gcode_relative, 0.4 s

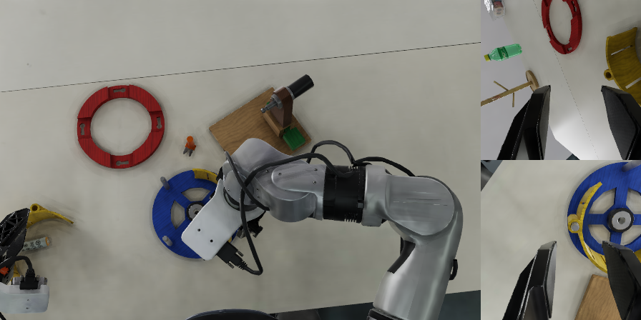R 214 1 101, -19 18 -96, 68 73 0, 33. L 223 279 125, 75 -35 -56, -45 36 -82, 40. Camera 87 -5 919, 26 -2 -97, -6 -100 0

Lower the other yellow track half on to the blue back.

T1 G91 G1 X0.0 Y0.0 Z0.0 A0.0 B0.0 C0.0 S34.0
T2 G91 G1 X-14.2 Y17.1 Z-8.4 A15.9 B10.4 C-12.3 S38.7
